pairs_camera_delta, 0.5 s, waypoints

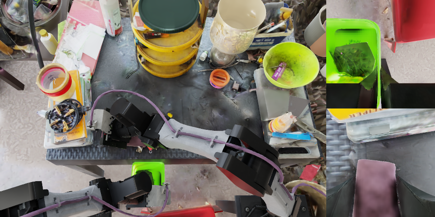R -176 84 802, -79 15 59, 5 -95 30, 62. L -63 303 816, 55 33 77, 1 92 -40, 1. Camera 815, 1 -35 -94

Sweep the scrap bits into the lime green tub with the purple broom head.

R: position x=-1 y=+50 z=-17 rotation rx=-0.5 ry=+0.6 rz=+0.8 grip=-39 | L: position x=+8 y=+1 z=+0 rotation rx=+0.1 ry=+0.1 rz=+0.2 grip=-1
